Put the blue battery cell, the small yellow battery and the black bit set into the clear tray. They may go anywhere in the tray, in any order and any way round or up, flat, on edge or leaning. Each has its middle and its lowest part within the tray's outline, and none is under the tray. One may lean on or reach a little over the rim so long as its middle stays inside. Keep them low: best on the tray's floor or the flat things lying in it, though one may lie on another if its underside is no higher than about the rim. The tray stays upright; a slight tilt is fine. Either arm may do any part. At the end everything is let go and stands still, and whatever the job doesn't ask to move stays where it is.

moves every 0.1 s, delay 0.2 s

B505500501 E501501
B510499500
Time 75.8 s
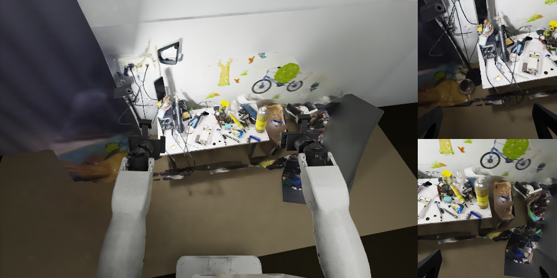C560 R589681360507560580599488500089e579652208 L443685357492562578599512501089e452652206 E500560

B515499500
B518498499
B520498499
B520498499
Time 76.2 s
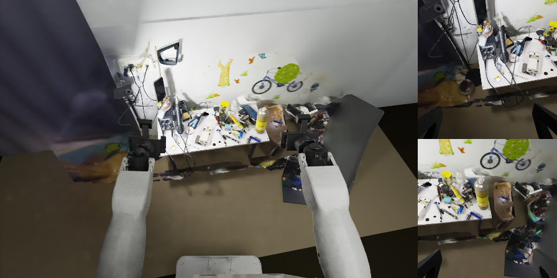C560 R589681360507560580599488500089e579652209 L443685357492562578599512500089e452652206 E500560

B520498499
B520497499
B520497500
B520497500
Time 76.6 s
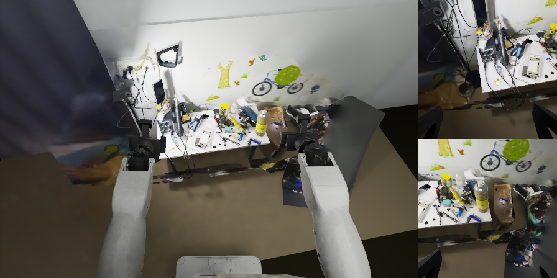C559 R586678363506560580599488501089e578649211 L440682359491562578599512502089e451649208 E500560

B520497499
B520497499
B520497499
B520497499
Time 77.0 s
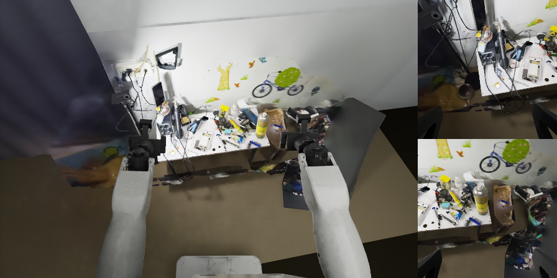C559 R590680361508560580599488499089e578651210 L444684360493562578599512500089e452651209 E500560

B520498499
B520498499
B520498499
B520497499
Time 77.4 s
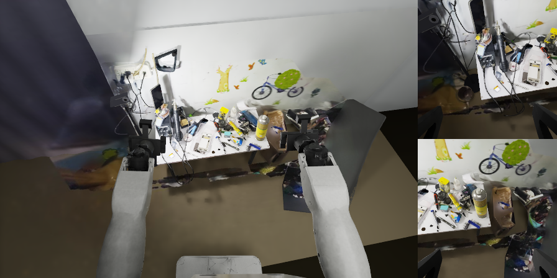C559 R588678368507560580599488500089e579649216 L442682364491562578599512501089e453649213 E500560

B520497499
B520497499
B520497499
B520497499
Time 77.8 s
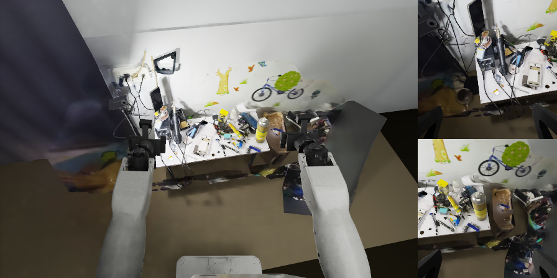C559 R585678362506560580599488501089e577649210 L439682358491562578599512501089e450649207 E500560

B520497499
B520497499
B520497499
B520497499
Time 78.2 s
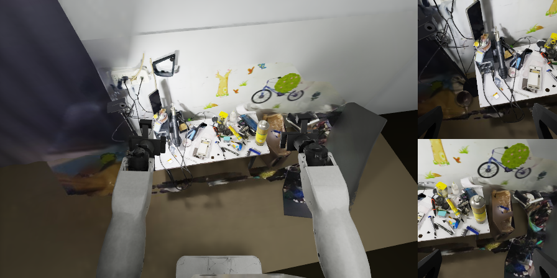C560 R584679363507560580599488500089e575650211 L438683359491562578599512501089e449650208 E500560

B520498499
B520498499
B520498499
B520497499
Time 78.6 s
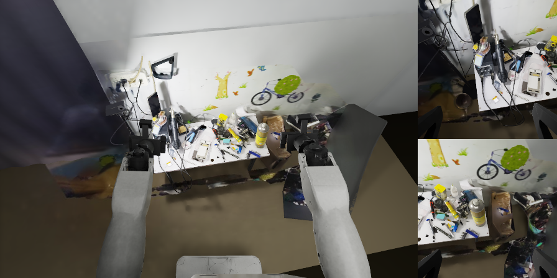C560 R586683357506560580599488501089e578654205 L440687353491562578599512502089e451654202 E500560

B520497499
B520497499
B520497499
B520497499
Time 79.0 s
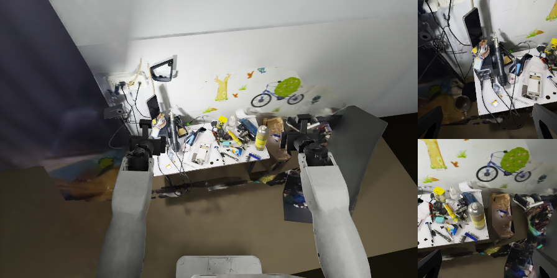C560 R586683364506560580599488501089e578655212 L440687359491562578599512502089e451655208 E500560

B520497499
B519497499
B519497499
B520497499
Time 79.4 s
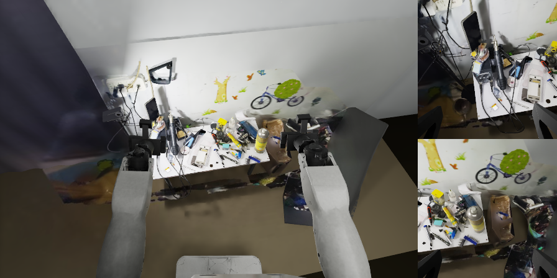C559 R588678368507560580599488499089e578649216 L442682365492562578599512500089e451649214 E500560

B520498499
B520498499
B520498499
B520497499
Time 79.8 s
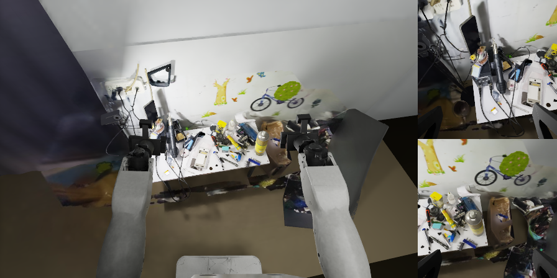C560 R586678362506560580599488501089e580649210 L441682357490562578599512502089e453649206 E500560

B520497499
B520497499
B520497499
B520497499
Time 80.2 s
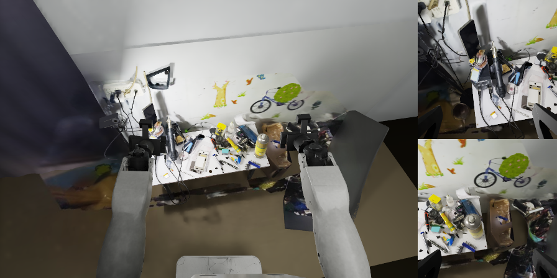C559 R588677362506560580599488501089e581648210 L442681357491562578599512502089e454648206 E500560

B520497499
B520497499
B520497499
B520498499
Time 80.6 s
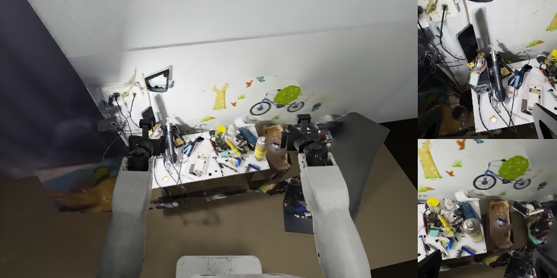C559 R583679364506560580599488501089e576651212 L438684359491562578599512502089e450651208 E500560

B520498499
B520498499
B520497499
B520497499
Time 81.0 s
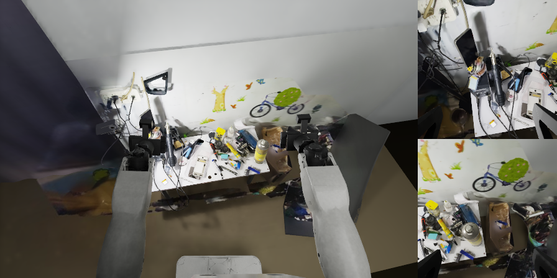C559 R586678365506560580599488501089e577649213 L440682361491562578599512501089e451649210 E500560

B520497499
B520497499
B520497499
B520497499
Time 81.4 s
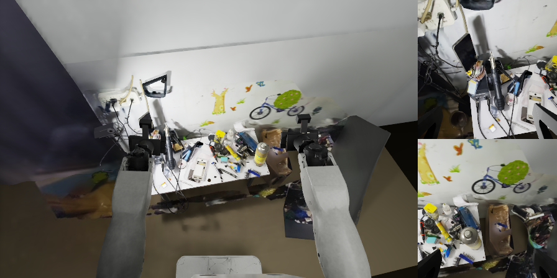C559 R587677366506560580599488501089e579648214 L441681361491562578599512502089e453648210 E500560

B520497499
B520497499
B520498499
B520498499
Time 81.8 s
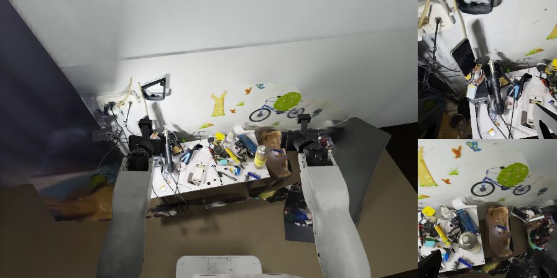C559 R585675364507560580599488501089e576647212 L439680360491562578599512501089e450647209 E500560

B520498499
B520497499
B520497499
B520497499
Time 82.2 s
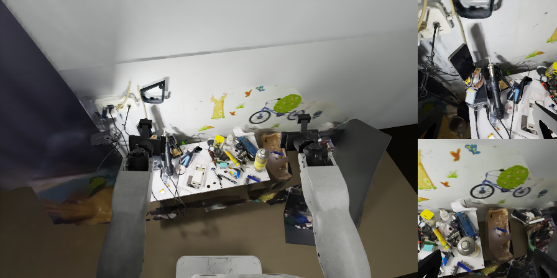C559 R589677363507560580599488500089e580649211 L443682359491562578599512501089e453649208 E500560

B520497499
B520497499
B520497499
B520497499
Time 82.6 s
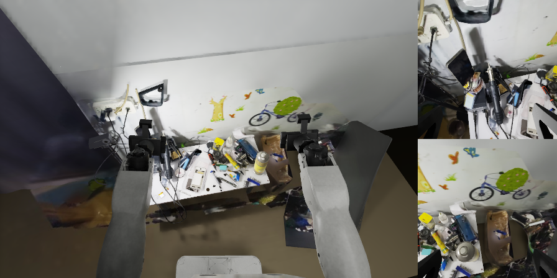C560 R586676364508560580599488499089e575647212 L440680363492562578599512500089e448647211 E500560

B520497499
B520498499
B520498499
B520498499
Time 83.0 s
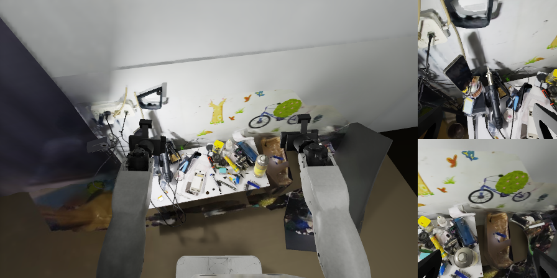C559 R588678365507560580599488500089e580650213 L442682361491562578599512501089e453650210 E500560

B520497499
B520497499
B520497499
B520497499
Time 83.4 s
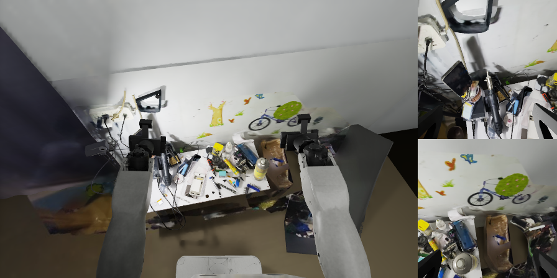C560 R585680363506560580599488501089e577651211 L439684358491562578599512502089e450651208 E500560

B520497499
B520497499
B520497499
B520497499
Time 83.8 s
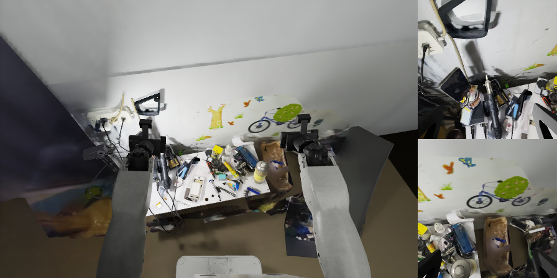C559 R584677368506560580599488501089e576648216 L438681364491562578599512502089e450648213 E500560

B520498499
B520498499
B520498499
B520497499
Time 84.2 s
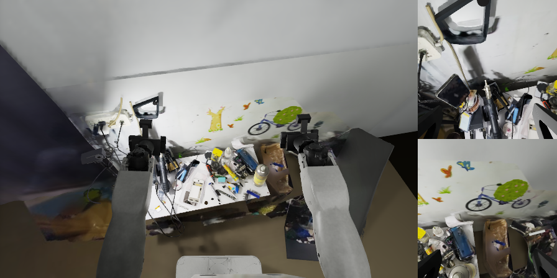C559 R585677366507560580599488500089e577648214 L439681362491562578599512501089e450648211 E500560

B519497499
B519497499
B520497499
B520497499
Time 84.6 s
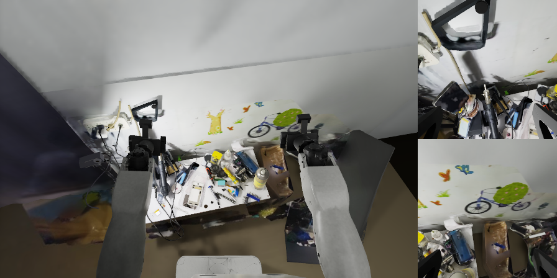C560 R587677360508560580599488499089e576649209 L441682358492562578599512500089e450649207 E500560

B520497499
B520497499
B520498499
B520498499
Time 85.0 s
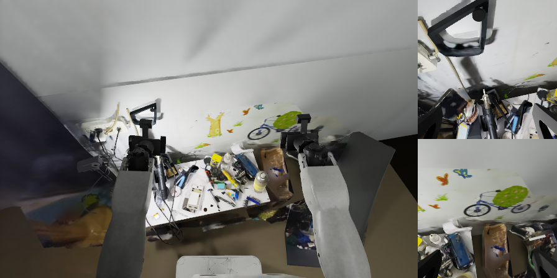C560 R586681365507560580599488500089e577652213 L440685361491562578599512501089e451652210 E500560

B520498499
B520497499
B520497499
B520497499
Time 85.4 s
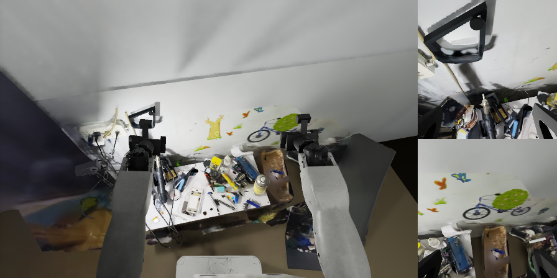C560 R579678361506560580599488502089e572650209 L433683355490562578599512502089e446650204 E500560

B520497499
B520497499
B520497499
B520497499
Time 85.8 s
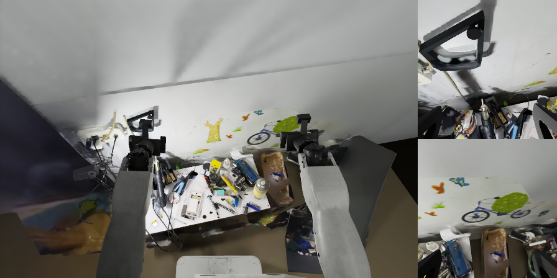C560 R586680361507560580599488499089e576651209 L440684358492562578599512500089e449651207 E500560

B520498499
B515498499
B510499499
B505499500
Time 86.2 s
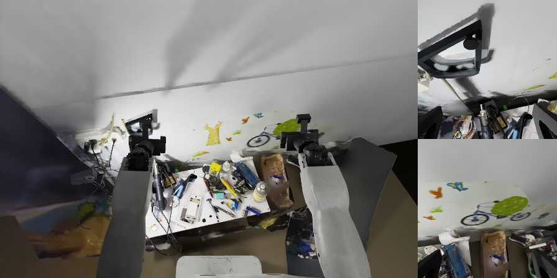C560 R585679364507560580599488500089e577650212 L439683360491562578599512501089e450650209 E500560

hold
hold
hold
R495510491499501501500 L497509489499497499500
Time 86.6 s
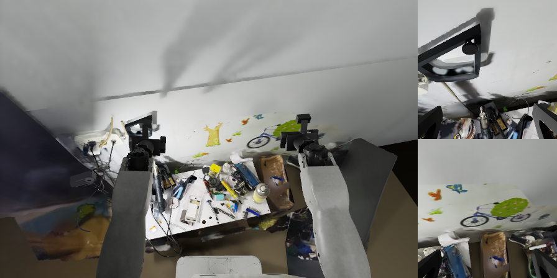C559 R587678364507560580599488500089e577649212 L441682360491562578599512501089e451649209 E500560

R489521481498503501500 L494519478498495498500
R485528474496504502500 L494527470497494498500
R486525477496502502500 L498522476497496498500
R487522480497502502491 L497520477497495498491
R489523479497503501491 L494521476498494498491
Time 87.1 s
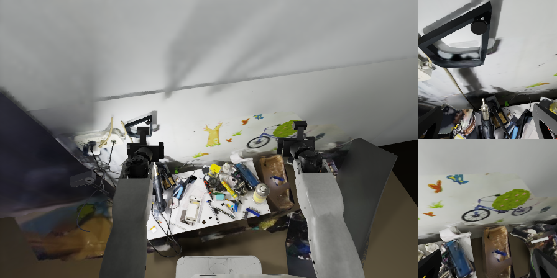C559 R583684358508562578599490497089e573649207 L438688353488564576599511507089e454649204 E500560

R486526476497504502495 L493524472498493497495
R488522480497503502500 L498521477497496497500
R488524478497503502495 L497520477497496498496
R488523478497503501495e496498484 L494521475498494498495
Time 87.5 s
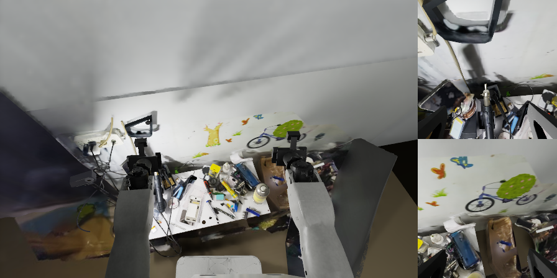C559 R579692351510565576599492494080e568649202 L435695344484566573599509514080e459649198 E500560

R485527475497504502500e496497482 L492524471498493498500e503497481
R487522480497501502500 L498521477497496498500e498497484
R491523478497502501495 L498522477497497498495
R491523478497504501495 L491522475497494499495
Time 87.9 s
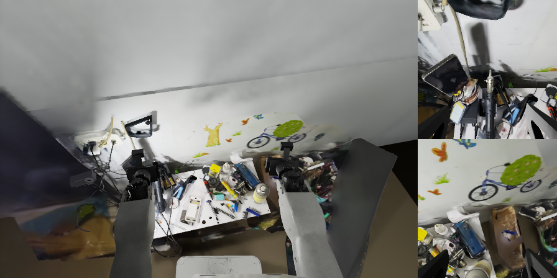C559 R573701343511567573599494491075e565648196 L434703336480569570597506522075e462648192 E500560

R485526475497504502500 L490524471497493498500
R487521480497503502500e500498488 L499519478498496497500e499497487
R488522479497502502495e505498488 L499521477497496498495e496497486
R489523479497502502495 L493522475497495499495
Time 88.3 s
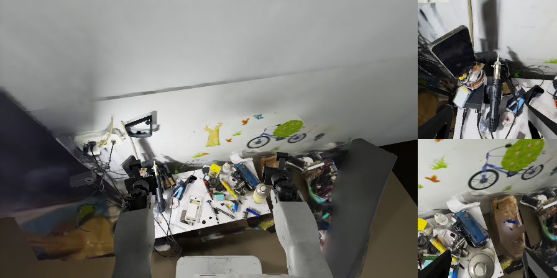C559 R570709335514570570599495486070e561647192 L430710327477571566596505528070e463647187 E500560

R494526475497504501500 L489524471497493499500
R493521479497503501500 L494518478498495498500
R488522478497503502495e502498490 L499521477498496497495e497497488
R486524478497503502495e504498491 L497522475498495497495e495497488
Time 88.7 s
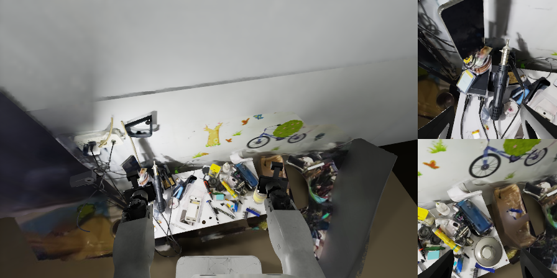C559 R567716329515572568598496483065e561647188 L427717320474573563594504534065e464646183 E500560

R485527475497502501500 L491526470497494499500
R495521480497503500500 L491519477497495500500
R493522478497503501495 L494520477497495499494
R486523478497503502495e502498493 L498522476498495497494e496497491
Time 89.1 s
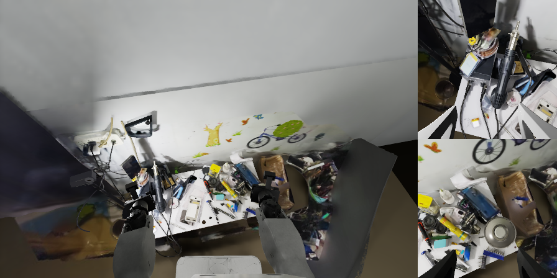C559 R560724322514575565598498480060e560646185 L427725311473576559591501540060e464645179 E500560

R485525476497504502500e504499494 L495523473498494497500e493497490
R488520480497502502500 L493519477497496499500
R496517483497502501495 L491516479497496500496
R497515485498502500495 L495513484498497499500
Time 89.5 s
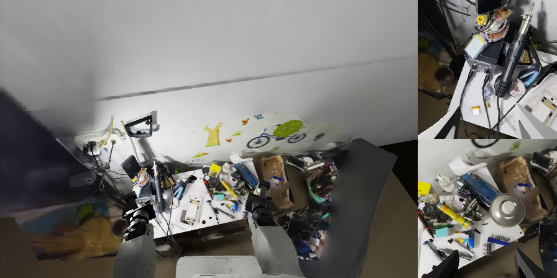C559 R554734313515578561597500476055e559645182 L425734301471579554588499548054e464644176 E500560

R494513487499502500500e507500498 L497512487499497499500e492498495
R493512488498502501500e510500499 L498511488499497499500e490498495
R494510490 L497509489
R502507494 L493506490499498500500
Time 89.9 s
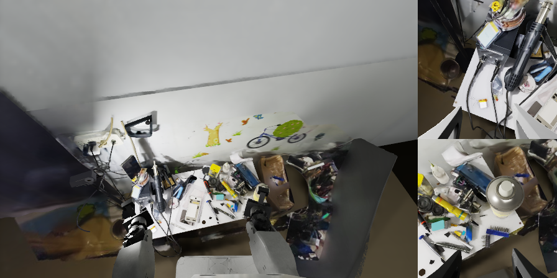C559 R553739308517579558596500472049e559645181 L423739295469580551585499552050e463643174 E500560

R502505495500501500500 L496505492
R499506495 L498506494499499499500
R498506494499501500500e509501501 L499506493e492499497
R498507493e511501501 L498506493499498500500e491499497
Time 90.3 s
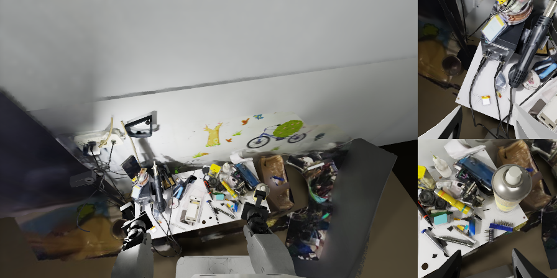C559 R551742306516580558596501472049e560645181 L422741292468581550585500553050e462643173 E500560

R500504496 L497504495
R503502499 L496502497
R503500501
R503499501
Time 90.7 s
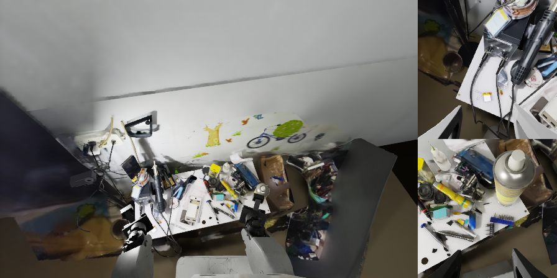C559 R550745302516581556596500472049e562645181 L422743290468581548583500555050e460643173 E500560

R502499501
R502500501
R502500501
R502499501
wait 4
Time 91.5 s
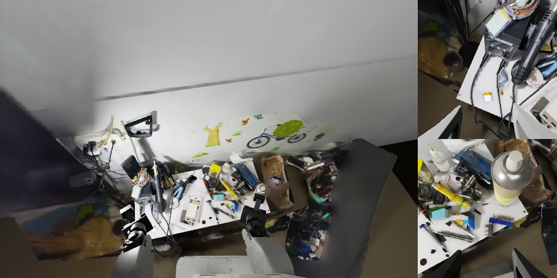C559 R550745302517581556596500472049e563645181 L421743290468581548583500555050e460643173 E500560

R500507500e499507500 L500507500e500507500
R500514500e499514500 L500514499e500514499
R499520500e499520500 L500520500e500520500
R498522500e499522500 L500522500e500522500
R498522500e499522500 L501522500e500522500
R499522500e499522500 L501522500e500522500
R500523500e500523500 L500522501e500523500
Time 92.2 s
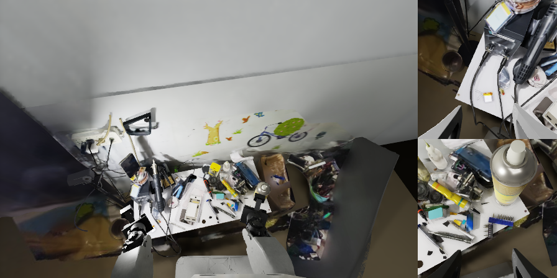C559 R553744304516581557596500472049e566645182 L424743290467581548583500556050e463642173 E500560

R500523500e500523500 L500523500e500523500
R500523500e500523500 L500523500e500523500
R499523500e500523500 L500522501e500523500
R500523500e500523500 L500522501e500523500
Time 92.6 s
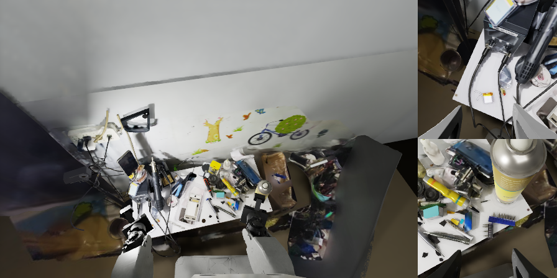C559 R549746302517581556596500471049e561647181 L420745290468581548583500555050e458644173 E500560

R500522500e500523500 L501522501e500523500
R499522500e500522500 L500522500e500522500
R500523500e500522500 L500522500e500522500
R500523499e500522500 L500522501e500522500
